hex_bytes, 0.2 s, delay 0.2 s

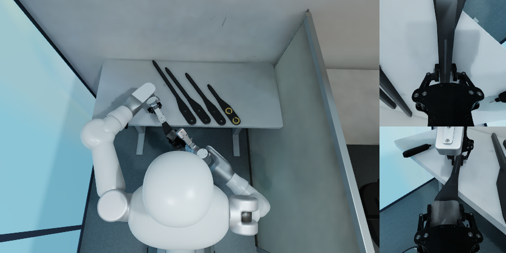R -77 1179 421, -68 40 62, 67 -1 74, 57. L -187 1185 588, 4 99 13, -84 11 -54, 24. Camera 1202, 2 93 38, 100 -2 0

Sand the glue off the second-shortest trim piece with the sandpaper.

85F7FA8DC8008008006EC800800800800800800D88
